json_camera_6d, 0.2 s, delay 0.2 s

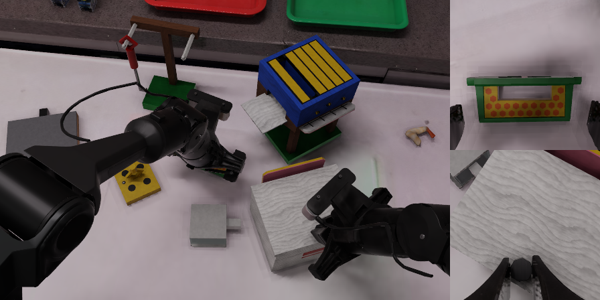R 145 119 671, -37 14 92, 69 -62 37, 17. L -33 16 823, 13 23 97, 91 35 -20, 99. Camera 752, 0 -51 -86
{"right": {"position": [0.145, 0.119, 0.671], "rotation": [-0.621, -0.773, -0.131, 0.692, -0.619, 0.371], "gripper": 0.017}, "left": {"position": [-0.033, 0.016, 0.823], "rotation": [0.384, -0.909, 0.162, 0.914, 0.350, -0.205], "gripper": 0.099}}

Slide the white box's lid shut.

{"right": {"position": [0.145, 0.119, 0.670], "rotation": [-0.621, -0.772, -0.132, 0.691, -0.620, 0.372], "gripper": 0.000}, "left": {"position": [-0.030, 0.017, 0.838], "rotation": [0.379, -0.913, 0.151, 0.915, 0.346, -0.206], "gripper": 0.099}}
